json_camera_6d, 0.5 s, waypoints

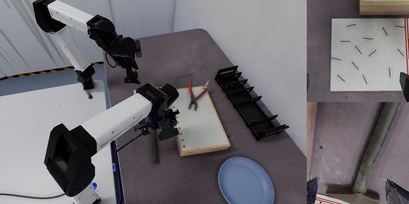R 21 103 667, 10 48 87, -94 35 -8, 63. L -73 -122 747, 46 44 77, 15 82 -56, 88. Camera 719, 0 -57 -82
{"right": {"position": [0.021, 0.103, 0.667], "rotation": [0.339, 0.804, -0.488, -0.935, 0.345, -0.080], "gripper": 0.063}, "left": {"position": [-0.073, -0.122, 0.747], "rotation": [0.876, -0.374, -0.305, 0.154, 0.816, -0.557], "gripper": 0.088}}

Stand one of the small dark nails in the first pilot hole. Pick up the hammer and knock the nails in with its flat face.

{"right": {"position": [0.020, 0.093, 0.688], "rotation": [0.132, 0.903, -0.409, -0.986, 0.079, -0.145], "gripper": 0.062}, "left": {"position": [-0.065, -0.109, 0.726], "rotation": [0.928, -0.306, -0.212, 0.144, 0.821, -0.553], "gripper": 0.088}}
